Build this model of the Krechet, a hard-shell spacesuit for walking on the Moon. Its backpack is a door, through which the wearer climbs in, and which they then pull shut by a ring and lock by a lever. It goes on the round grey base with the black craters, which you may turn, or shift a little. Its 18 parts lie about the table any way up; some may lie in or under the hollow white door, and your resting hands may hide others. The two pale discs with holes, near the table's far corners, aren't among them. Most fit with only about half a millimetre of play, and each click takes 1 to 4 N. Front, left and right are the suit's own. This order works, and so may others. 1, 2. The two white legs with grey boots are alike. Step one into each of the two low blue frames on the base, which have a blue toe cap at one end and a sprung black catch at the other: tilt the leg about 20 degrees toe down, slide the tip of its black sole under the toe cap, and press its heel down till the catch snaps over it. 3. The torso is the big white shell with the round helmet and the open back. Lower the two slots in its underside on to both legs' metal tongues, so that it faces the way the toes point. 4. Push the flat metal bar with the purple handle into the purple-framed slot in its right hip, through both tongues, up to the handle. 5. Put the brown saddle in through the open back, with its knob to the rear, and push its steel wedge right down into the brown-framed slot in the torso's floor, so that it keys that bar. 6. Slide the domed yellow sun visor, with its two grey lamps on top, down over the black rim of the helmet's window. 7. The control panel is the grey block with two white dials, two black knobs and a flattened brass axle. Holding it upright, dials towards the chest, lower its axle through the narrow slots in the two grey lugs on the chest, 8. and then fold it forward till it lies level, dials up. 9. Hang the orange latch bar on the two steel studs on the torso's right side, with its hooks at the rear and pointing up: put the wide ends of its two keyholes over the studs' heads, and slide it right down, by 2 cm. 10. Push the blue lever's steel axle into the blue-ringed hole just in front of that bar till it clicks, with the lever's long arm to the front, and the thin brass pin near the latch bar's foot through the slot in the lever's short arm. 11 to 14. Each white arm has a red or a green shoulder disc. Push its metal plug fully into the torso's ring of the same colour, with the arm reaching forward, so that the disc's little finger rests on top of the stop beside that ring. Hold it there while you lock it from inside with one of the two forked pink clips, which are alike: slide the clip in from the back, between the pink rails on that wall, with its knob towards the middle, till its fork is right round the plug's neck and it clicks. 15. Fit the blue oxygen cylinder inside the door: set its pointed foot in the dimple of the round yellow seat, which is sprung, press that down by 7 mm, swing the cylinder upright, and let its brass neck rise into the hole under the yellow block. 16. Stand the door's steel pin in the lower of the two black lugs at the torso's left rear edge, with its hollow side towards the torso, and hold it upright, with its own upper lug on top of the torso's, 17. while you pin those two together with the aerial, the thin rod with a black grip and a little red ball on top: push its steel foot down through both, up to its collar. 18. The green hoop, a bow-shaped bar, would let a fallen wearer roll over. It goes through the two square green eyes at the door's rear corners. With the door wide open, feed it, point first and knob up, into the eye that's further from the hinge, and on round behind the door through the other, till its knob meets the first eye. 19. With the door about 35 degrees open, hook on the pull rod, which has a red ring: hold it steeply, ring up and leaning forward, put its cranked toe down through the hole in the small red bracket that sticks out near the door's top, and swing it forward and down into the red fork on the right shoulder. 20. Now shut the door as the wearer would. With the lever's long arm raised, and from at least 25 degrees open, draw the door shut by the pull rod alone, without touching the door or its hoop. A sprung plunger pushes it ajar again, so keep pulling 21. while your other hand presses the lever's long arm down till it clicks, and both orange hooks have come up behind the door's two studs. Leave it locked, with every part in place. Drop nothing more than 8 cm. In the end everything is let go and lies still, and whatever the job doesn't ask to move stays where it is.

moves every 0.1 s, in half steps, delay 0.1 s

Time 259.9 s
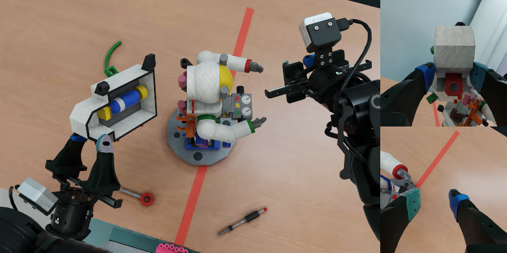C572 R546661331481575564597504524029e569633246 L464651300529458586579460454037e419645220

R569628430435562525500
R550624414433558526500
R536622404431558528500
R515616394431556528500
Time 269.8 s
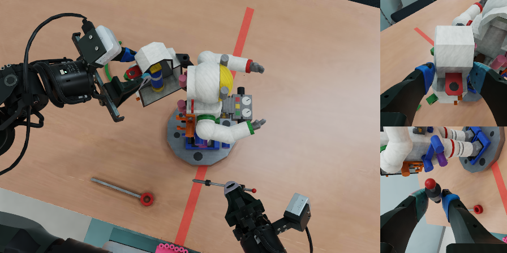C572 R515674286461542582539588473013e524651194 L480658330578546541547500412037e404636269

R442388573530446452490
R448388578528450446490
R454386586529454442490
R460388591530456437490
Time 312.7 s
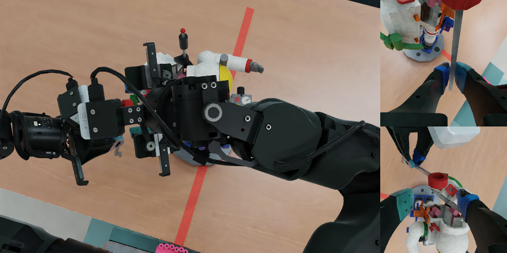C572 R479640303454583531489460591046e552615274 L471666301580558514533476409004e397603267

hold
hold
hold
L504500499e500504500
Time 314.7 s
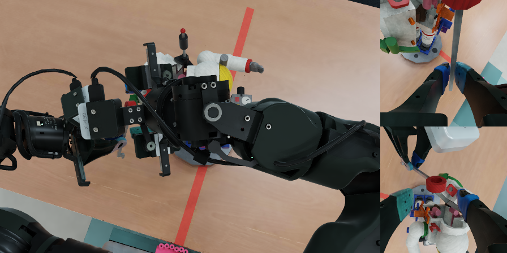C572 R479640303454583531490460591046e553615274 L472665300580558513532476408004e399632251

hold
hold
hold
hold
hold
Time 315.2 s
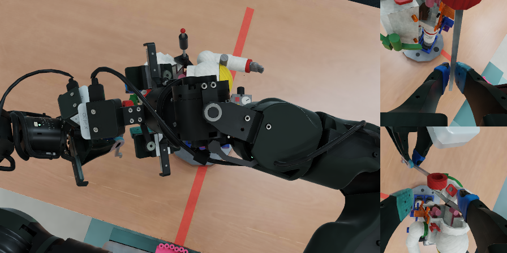C572 R479640303454583531490460591046e553615274 L472665300580558514533477408004e399633250

hold
R492516507498504499500
R485534513494510500500
R481540512496506499500
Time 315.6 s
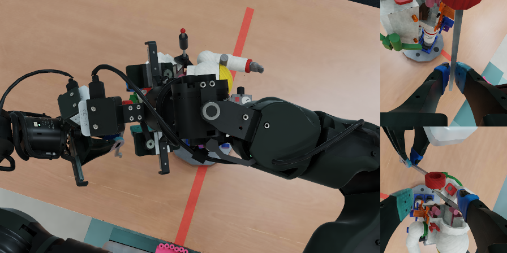C572 R479641305455583532492460591046e552615275 L472665300580558514533477408004e399633250

R481538508
R485526505
R488518501
R491508498500498500460
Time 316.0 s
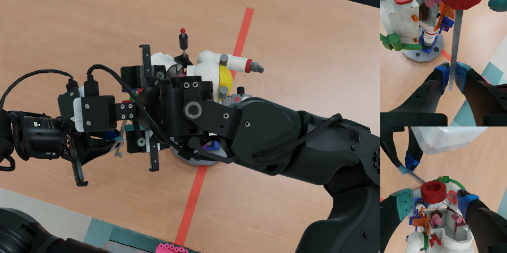C572 R476647307456584532494462592046e549618276 L472665300580558514533477408004e399633250

R495504497500498500460
R495502497500498500467
R496502499500498500472
R496502499500498500472
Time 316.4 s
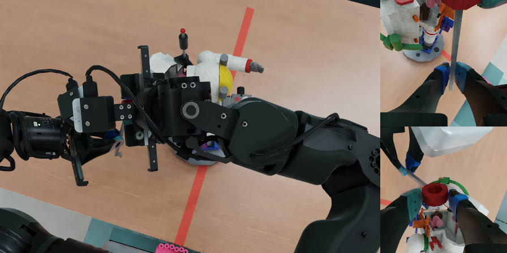C572 R476648307456584532494462592028e549619276 L471665300580558514533477408004e399633250

R498500499500500500472
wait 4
L500500500500500500514
L500500500500500500514
L476482497500500500511
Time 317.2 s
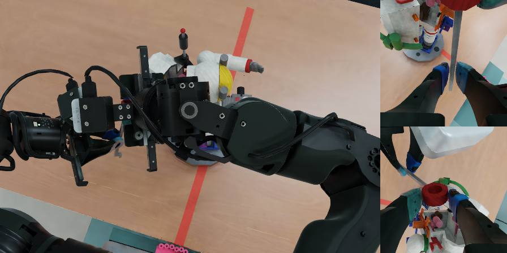C572 R475648307456584532493462592028e549619276 L471666300580559514533477408010e399633249

L452464491
L448466513518490491500e502492443
L455476532536482481500e492456452
L462486547549474469500
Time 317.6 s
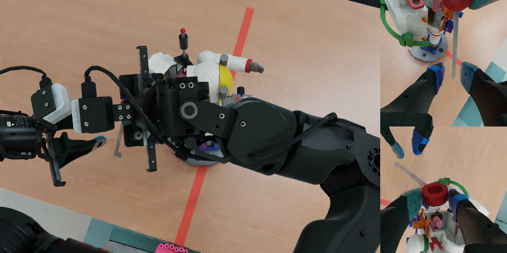C572 R475648307456584532493462592028e549618276 L463659303583549526537486408017e399631242

L465494552556474465500
R518454499511522501490 L473498541543476469500e524540474
R536408494522544504490 L481496535531482476500
R543392496532556509490 L492494521517492487500
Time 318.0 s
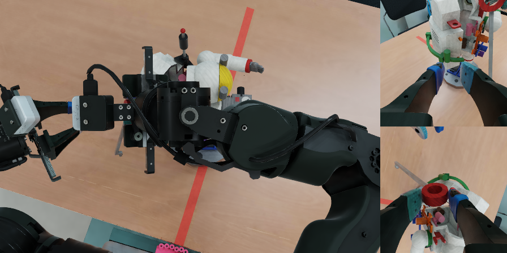C572 R478644306460583539504459591028e549617276 L458658310585522548548506412017e401632236

R549410502534562511490 L496500509505496494500
R558438519528560511490e518436489 L499498504e480468516
R562454534524554512490e524438483 Le475460522
R555478540514538504490 L501504498
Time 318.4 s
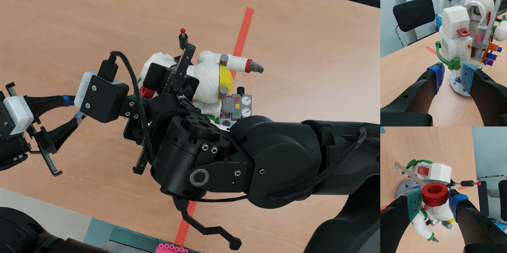C572 R487628309476570568544446571028e552607275 L457657313584515552551509414017e401632236

R539496532502520499490
R520502519499508498490 Le489476514
R511500509e507486494 Le488476516
Re505486494
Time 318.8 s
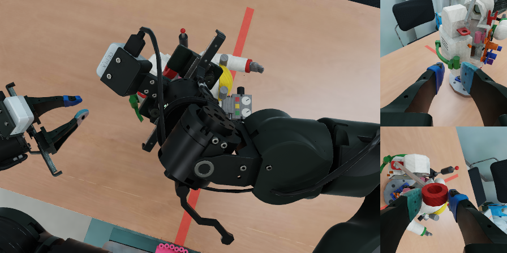C572 R494626314485567573554444563028e554603273 L457657312584516551551509414017e399629238

R504498501
hold
hold
hold
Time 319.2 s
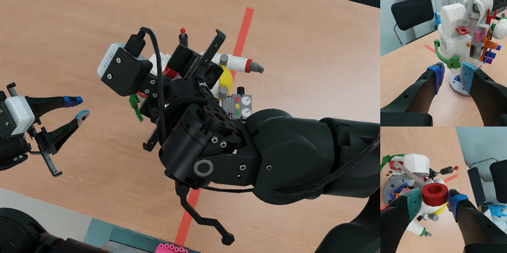C572 R494626314485567573554444563028e555602273 L457657312584516551550509414017e398628239

hold
hold
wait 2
R499504502
R497508503
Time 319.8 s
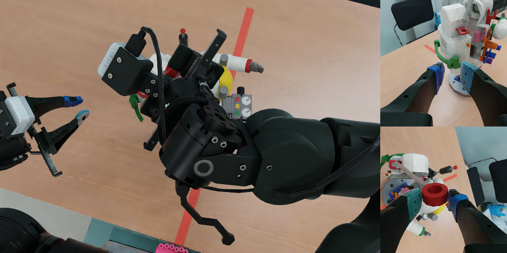C572 R494626314485567573554443563028e555602273 L457657312584516551550509414017e398627239

R494510502498502501490
R492510502e496490501
R494508502e498490499
hold
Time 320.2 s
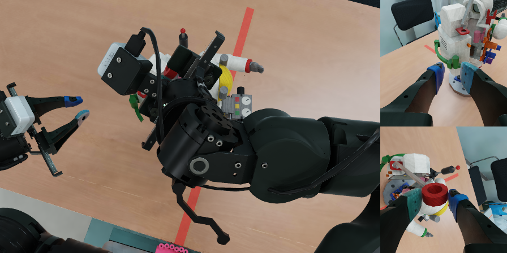C572 R494628315486567573555444562028e554602273 L457657312584516551550509414017e398627239

hold
hold
hold
R498498501
R500498500
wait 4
R500500500
R499504498
R499504498
R500506500
R500508500501500502490
R502510499
R501510498501500504490
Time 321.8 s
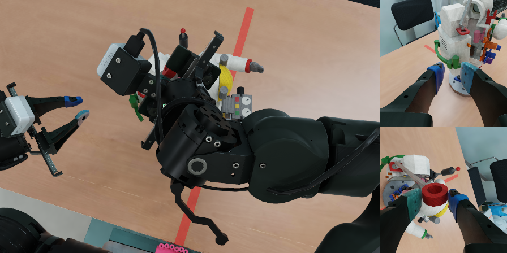C572 R493629315485566573555444562028e554601273 L457657312584516551550508414017e398627239

R504510499
R504510499
R504510499499500502490
R504508501
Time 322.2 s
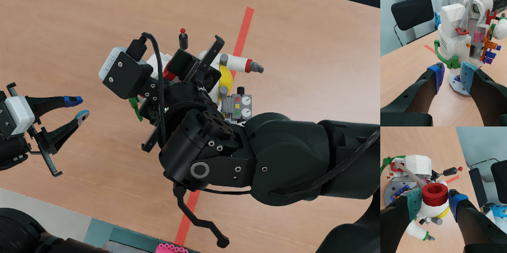C572 R493630314484566574556445562028e555602272 L457657312584516551550508414017e398627239

R504506501
hold
hold
hold
hold
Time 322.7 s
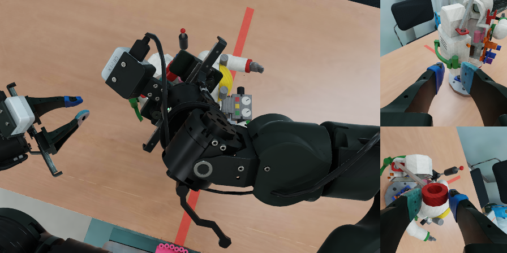C572 R494630315483566573556445562028e556603272 L457657312584516551550508414017e398627239

hold
hold
R504504499504500505490
R510506497505500511490
R513510494502500514490
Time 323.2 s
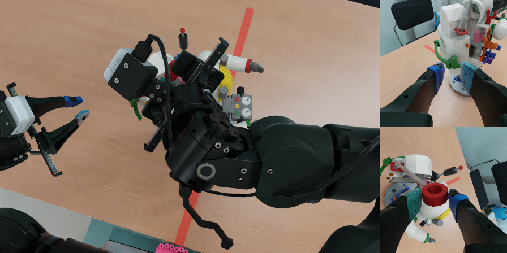C572 R494630315482564575557445561028e557604271 L457657312584516551550508414017e398627239

R509508495501500510490
R507506496503500510490e513536488
R508506498505500511490e514542485
R509508495503500512490
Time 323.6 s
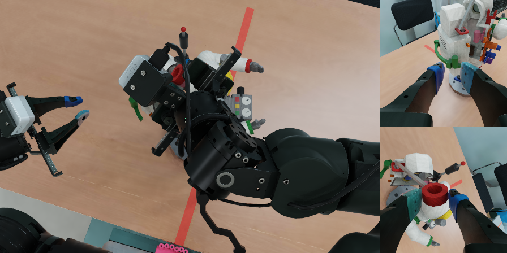C572 R496632314477561576561448560028e561609268 L457657312584516551550508414017e398627239

R511508495503500512490
R507506496502500508490
R508506498503500510490e510534485
R508506498503500512490e510542478
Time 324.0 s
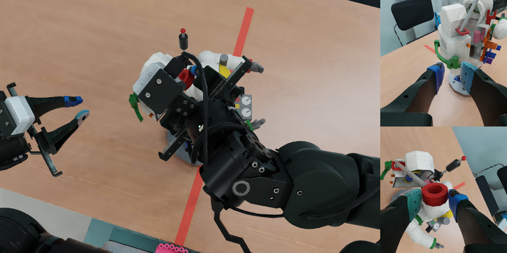C572 R498634313473557577564451559028e565615263 L457657312584516551550508414017e398627239

R511508495502502514490
R511508495503500512490
R508504498503500510490
R506504498503500510490e506530477
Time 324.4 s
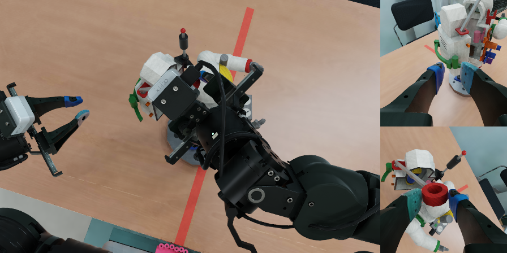C572 R500636312468554578568456558028e567622258 L457657312584516551550508414017e398627239

R508506498505500511490e507536473
R509510495503500512490
R509510495503500512490
R506504498503500510490
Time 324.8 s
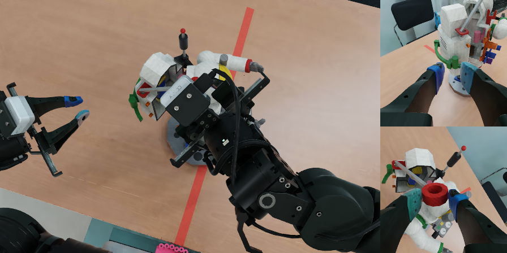C572 R501638312465549579571459557028e569626254 L457657312584516551550508414017e398627239

R508506498503500510490
R508506498505500511490
R509512495503500512490
R507510496503500512490
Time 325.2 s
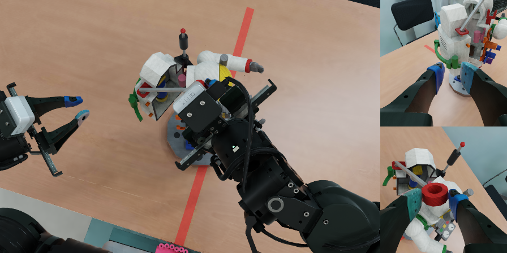C572 R503640311461544581574463556028e571628248 L457657312584516551550508414017e398627239

R506508498502500508490
R506506498502500508490e501516477
R508508500503500512490e502516472
R510510499504502513490
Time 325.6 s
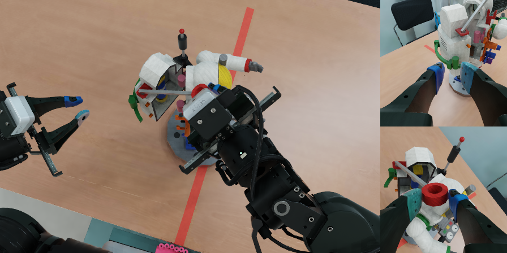C572 R503641311458540581576466556028e572630243 L457657312584516551550508414017e398627239

R510512499503502512490
R507508502502502508490
R507508502502502508490
R509510502505502509490
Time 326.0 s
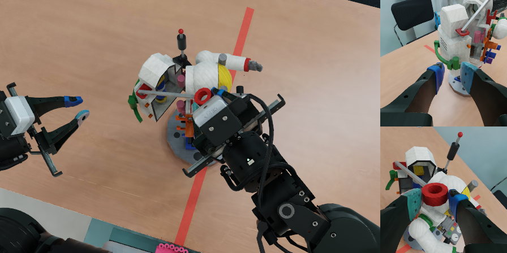C572 R504643310455535582578471555028e572631238 L457657312584516551550508414017e398627239

R510514499505500511490
R508514500503500512490
R506512500503502510490
R506512500503502510490
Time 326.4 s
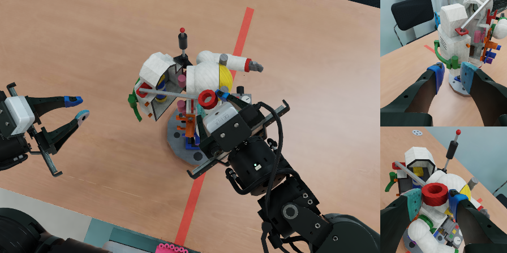C572 R506645310453528584580474554028e573632234 L457657312584516551550508414017e398627239

R506514500503500510490
R506514500503500512490
R508516500503500512490
R506512498500500508490
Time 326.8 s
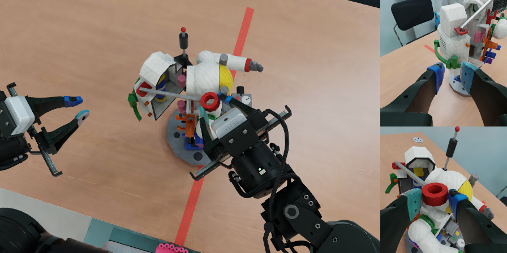C572 R507647310451522584582478553028e573632231 L457657312584516551550508414017e398627239

R504512499500502508490
R504514501503502512490
R506516500502500514490
R506516500501500512490
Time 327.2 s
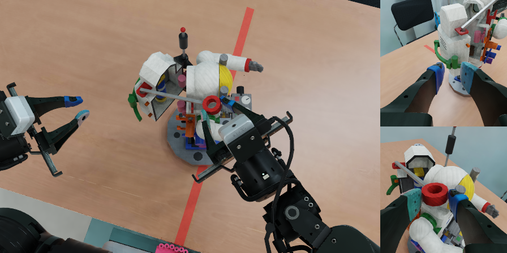C572 R508650309450517585584484553028e572633229 L457657312584516551550508414017e398627239

R504512501502500508490
R502508501
hold
hold
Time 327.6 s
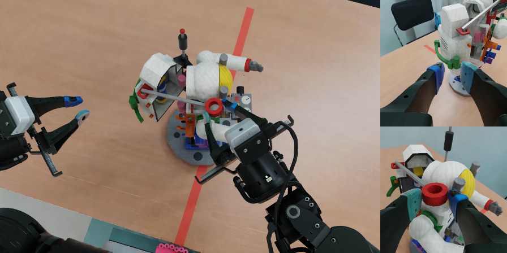C572 R508651309449514585584486553028e572634228 L457657312584516551550508414017e398627239

hold
R500506500500500506490
R502512499501498512490
R502516499502496514490
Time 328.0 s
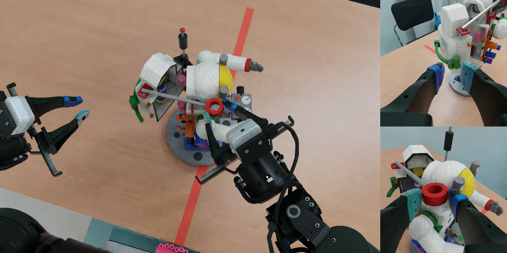C572 R509652309449512585584488553028e572634228 L457657312584516551550508414017e398627239

R500512500502498508490
R500512500502500508490
R500512500503498512490
R500516500501498512490
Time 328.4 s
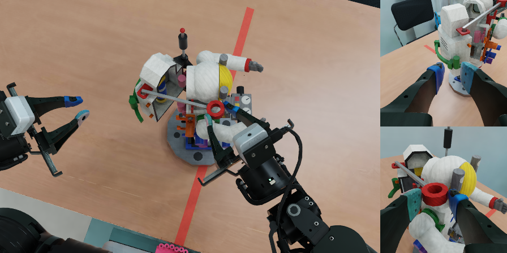C572 R509654309446506584584493554028e571636228 L457657312584516551550508414017e398627239

R500512500501500510490
R500512500503500510490
R500514500503500512490
R498516501501500512490
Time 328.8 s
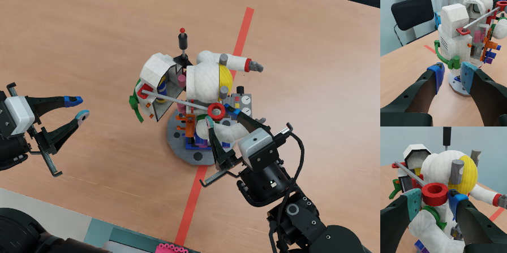C572 R510656309446501584584497554028e570637227 L457657312584516551550508414017e398627239

R498510501500500508490
R498504501e492510494
Re494508493
hold
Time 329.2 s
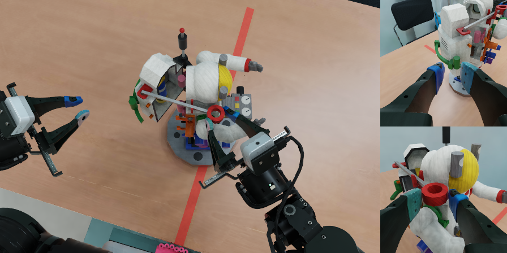C572 R509658309446497584584501554028e569639227 L457657312584516551550508414017e398627239

hold
hold
R504500501
R511498501501496498490
R516498499
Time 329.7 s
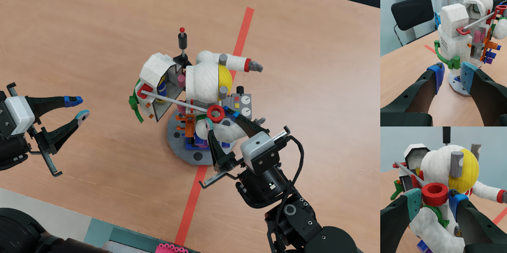C572 R509658309445497583583502555028e569639227 L457657312584516551550508414017e398627239

R519498501501496498490
R520500503499494498490
R522500504499494498490
R522500504501494498490
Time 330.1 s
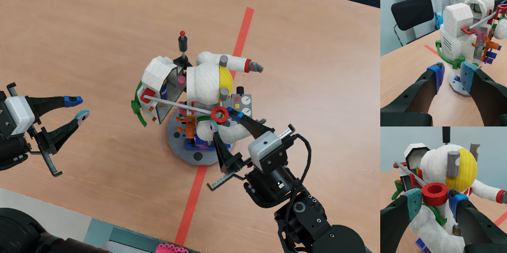C572 R511658308441498581581502559028e570638226 L457657312584516551550508414017e398627239

R522500504501494498490
R522500504501494498490
R522500504499496498490
R523500506499494498490
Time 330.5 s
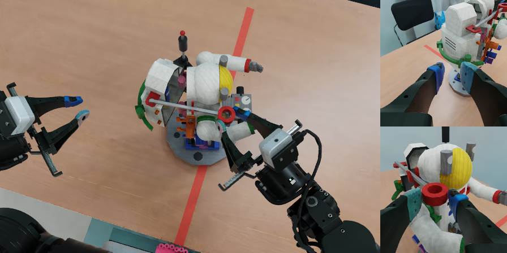C572 R514658309436497577577501564028e571636227 L457657312584516551550508414017e398627239

R523500506501494498490
R523500506501494498490
R521500506501494498490
R521498508501494498490
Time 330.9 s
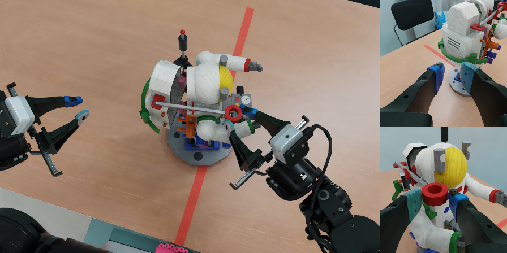C572 R517658309432497573573502568028e571635227 L457657312584516551550508414017e398627239

R521498506501494498490
R519498507501492498490
R519498509501492498490
R519498509501494498490
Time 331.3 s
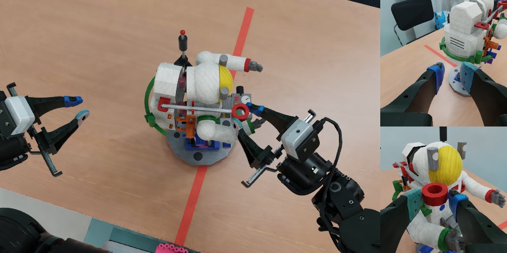C572 R520658310428498569569502572028e572635229 L457657312584516551550508414017e398627239

R517498508501496498490
R514498506502496499490
R512498507502496499490
R512498507501496498490
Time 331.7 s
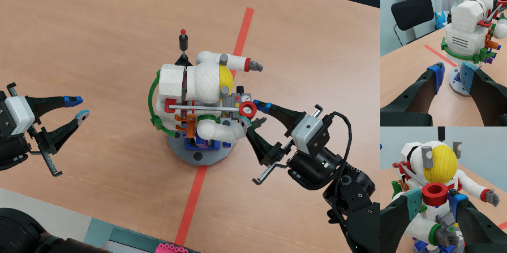C572 R523658311425498566566502575028e572634230 L457657312584516551550508414017e398627239

R512498507
R512500507
R512502507
R514502506501504498490e506490505
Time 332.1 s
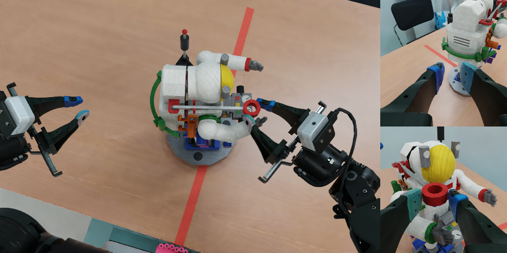C572 R524658311424498564564502576028e572634231 L457657312584516551550508414017e398627239

R512500505e506488505
R509500504
R509500504
R507500502
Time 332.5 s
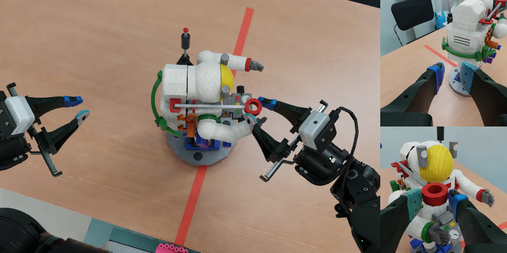C572 R524658312424498565565501576028e572633232 L457657312584516551550508414017e398627239

R507500502
R507500502
R505500503
R503500503
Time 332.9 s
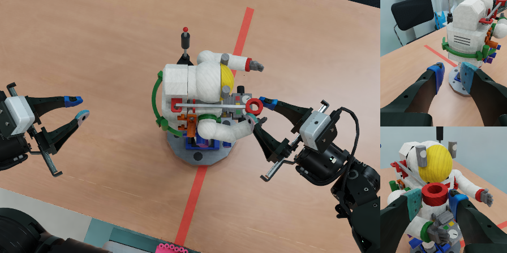C572 R525658312424498565565501576028e572633232 L457657312584516551550508414017e398627239

hold
hold
hold
L517484493523502516511
L535468485547502532511
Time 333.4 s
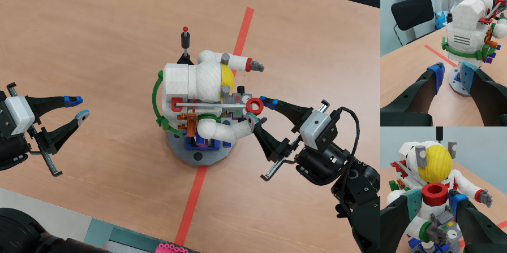C572 R525658312424498565565501576028e572633232 L458657312584518551549516414021e399628238

L551490477564504540507
L559528472569506542500e510520491
L566556468567506543500e512532505
L571562467567508543500
